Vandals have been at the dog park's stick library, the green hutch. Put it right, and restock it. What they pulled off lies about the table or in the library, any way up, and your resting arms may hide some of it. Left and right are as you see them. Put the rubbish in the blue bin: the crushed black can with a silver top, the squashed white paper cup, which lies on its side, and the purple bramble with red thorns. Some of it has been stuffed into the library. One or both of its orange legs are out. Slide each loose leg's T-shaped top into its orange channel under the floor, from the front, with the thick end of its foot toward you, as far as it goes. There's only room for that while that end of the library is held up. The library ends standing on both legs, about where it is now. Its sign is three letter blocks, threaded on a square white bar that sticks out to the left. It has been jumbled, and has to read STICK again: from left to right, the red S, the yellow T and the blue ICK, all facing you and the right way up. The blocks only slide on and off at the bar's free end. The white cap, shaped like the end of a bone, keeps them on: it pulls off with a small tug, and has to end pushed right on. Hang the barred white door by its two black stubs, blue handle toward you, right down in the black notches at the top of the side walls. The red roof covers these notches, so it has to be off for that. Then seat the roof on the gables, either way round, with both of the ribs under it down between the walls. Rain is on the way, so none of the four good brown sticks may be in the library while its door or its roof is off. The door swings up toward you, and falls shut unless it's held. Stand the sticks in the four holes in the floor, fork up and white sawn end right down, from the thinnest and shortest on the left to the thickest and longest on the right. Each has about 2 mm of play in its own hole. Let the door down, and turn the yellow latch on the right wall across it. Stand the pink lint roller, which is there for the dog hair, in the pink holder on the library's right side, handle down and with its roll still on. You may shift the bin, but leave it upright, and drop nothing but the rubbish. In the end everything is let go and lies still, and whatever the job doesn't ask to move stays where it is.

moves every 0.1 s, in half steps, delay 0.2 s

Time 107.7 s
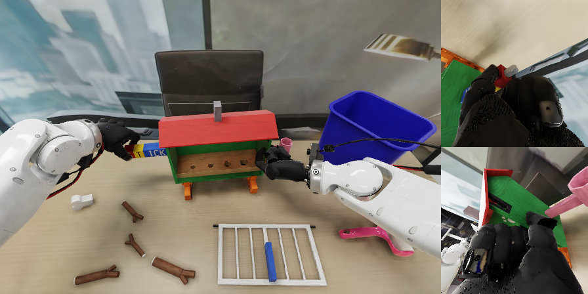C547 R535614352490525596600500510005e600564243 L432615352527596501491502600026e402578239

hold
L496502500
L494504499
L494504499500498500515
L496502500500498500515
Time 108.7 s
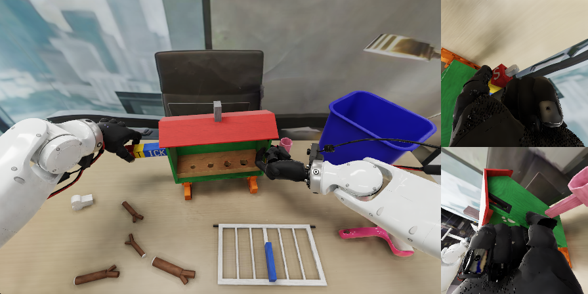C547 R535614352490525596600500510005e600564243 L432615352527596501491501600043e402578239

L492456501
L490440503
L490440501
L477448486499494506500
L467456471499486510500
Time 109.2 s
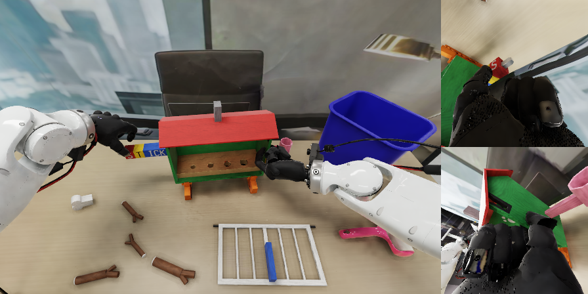C547 R535614352490525596600500510005e600564243 L430606352527596500491502600043e400576239

L463462464499484510500
L464464462499486512500
L478478478499492508500
L497492494
hold
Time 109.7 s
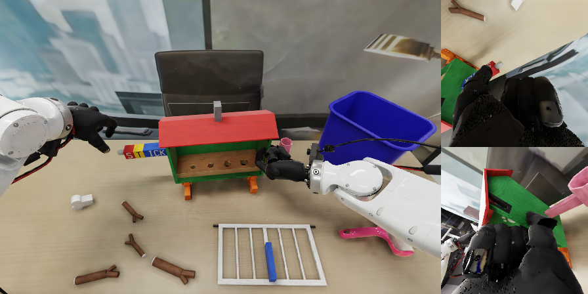C547 R535614352490525596600500510005e600564243 L422596345519598502479502598043e396574236

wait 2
L490518499500496500500e503508494
L456564498500484504500e510524477
L415622484497474510500e516540457
L389666459492468515500e522550440
L382676434490468519500e523548432
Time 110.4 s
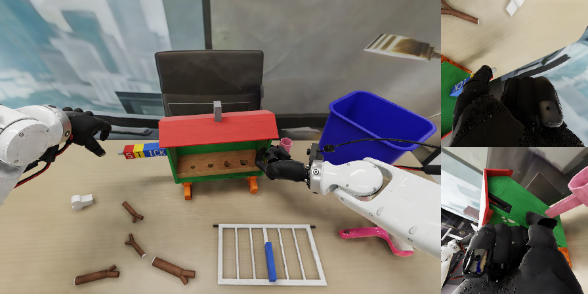C547 R535614352490525596600500510005e600564243 L412608345514599505469499595043e397577231

L397654424488476519500e520538436
L432602439491486513500e512524455
L473544471496494504500e506510480
L495508493
hold
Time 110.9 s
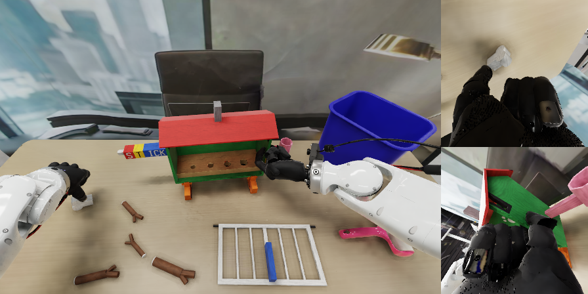C547 R535614352490525596600500510005e600564243 L391638331500600500453500588043e401585220

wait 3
L502522498
L502544496
L503554494
L502552496
L500534498500502500489
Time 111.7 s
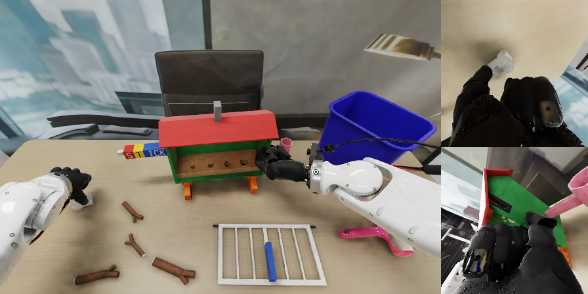C547 R535614352490525596600500510005e600564243 L391644331500600500453500588043e402586219

L500520498500502500489
L498510500500500500463
L500506498498500500468
L500502498498500500485
L500502498500500502485
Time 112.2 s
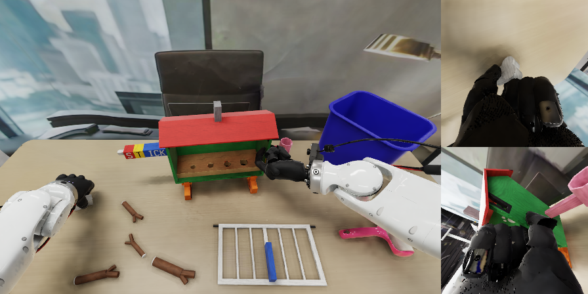C547 R535614352490525596600500510005e600564243 L391649331500600500453500588020e403587220

L500502500500500500485
L502480500
L502456500
L498440502
L496440502
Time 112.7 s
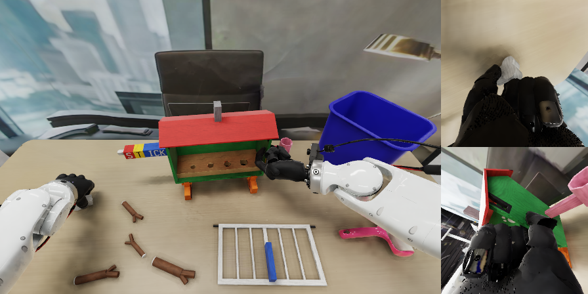C547 R535614352490525596600500510005e600564243 L392645331501600499453501588020e403587219

L498466502
L498486504
hold
hold
L513490515500506496490e497496512
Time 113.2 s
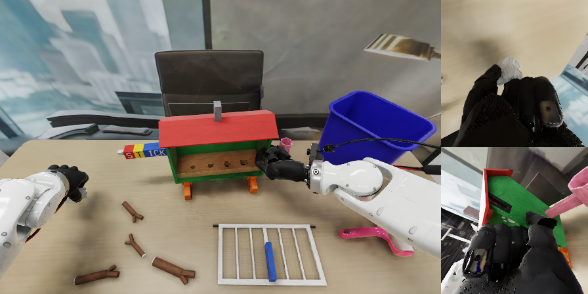C547 R535614352490525596600500510005e600564243 L392638331500600500453500588020e400585221

L551464549504522482490e494486538
L590424585507538471490e490472565
L605388599511546465490e488460579
L594378586515544467490e487456571
L557408554512528481490e492468545
L518460522505510494490e496486520
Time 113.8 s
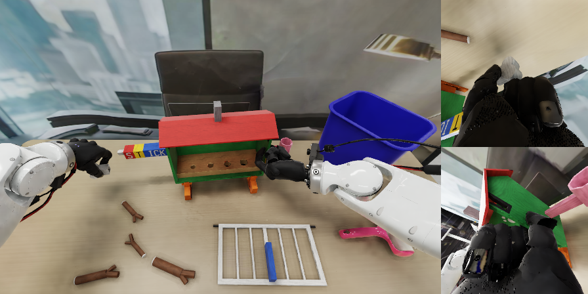C547 R535614352490525596600500510005e600564243 L415619348528596501486503599020e399580231

L502492504
hold
hold
hold
L504500500
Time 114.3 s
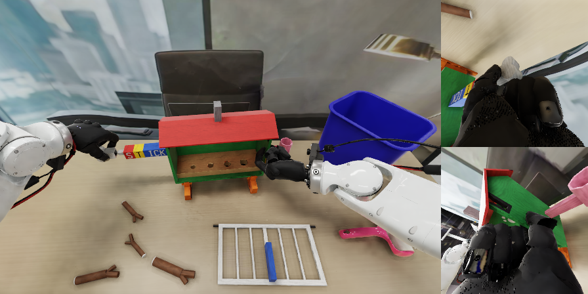C547 R535614352490525596600500510005e600564243 L417614351530595502490502599020e398577236

L510500501500500498490
L514500501
L514500501
L514500501
L516500502
L516500502
L516498502
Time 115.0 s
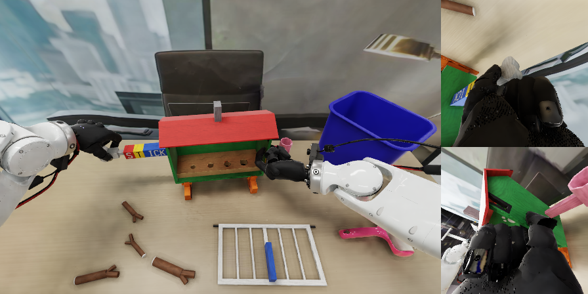C547 R535614352490525596600500510005e600564243 L420614351531595502490502599020e399577236

L514500501
L516500502
L520500502
L518498502
L516498502
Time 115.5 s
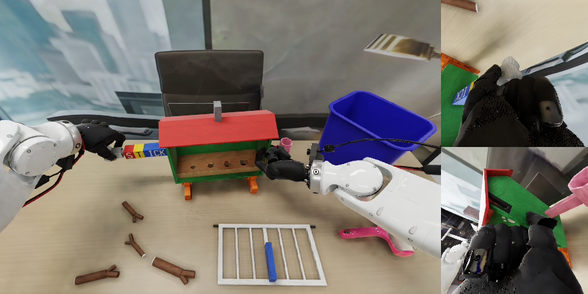C547 R535614352490525596600500510005e600564243 L423614351531595502490501599020e400578237

L518500502
L514500501
L512500501
L512500501
L512500501
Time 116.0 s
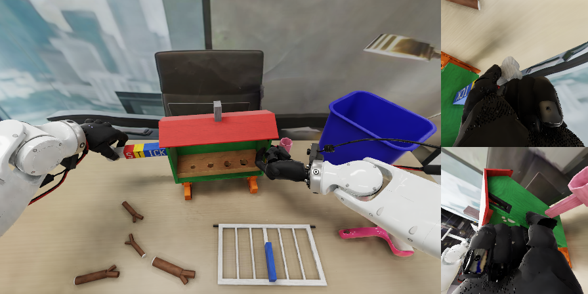C547 R535614352490525596600500510005e600564243 L424614352530595502489502599020e401578237

L512500501
L512500501
L512500499
L512500499
L512498499502504498514
L512498499502504498511
L512500501500502498507
L506502501
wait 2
L498498500500500500515
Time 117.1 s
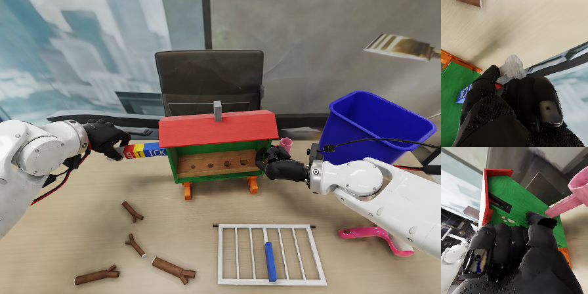C547 R535614352490525596600500510005e600564243 L426614352531595502490501600024e401578237

L498498500500500500515
L498500500500500500508
L500500500
hold
hold
